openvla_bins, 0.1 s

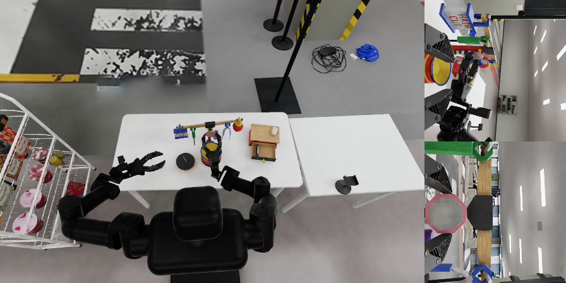R -11 -50 1372, -13 -96 25, 99 -11 10, 58. L -275 92 1232, 92 -34 20, 40 80 -44, 38. Camera 1395, 1 -49 -87

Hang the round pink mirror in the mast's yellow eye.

128 128 128 128 128 128 214 128 128 128 128 128 128 122
